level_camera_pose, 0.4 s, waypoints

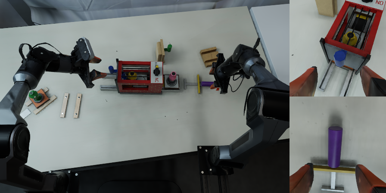R 309 796 355, -12 99 5, -1 5 -100, 48. L -149 693 353, 65 71 27, 37 0 -93, 53. Camera 869, 2 94 33, 100 -2 0
R577699339488599505499505400048 L463673338565571527537500407053

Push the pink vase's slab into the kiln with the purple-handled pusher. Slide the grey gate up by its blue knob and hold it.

R578701340486599501496501400048 L463673338566571526537500407052
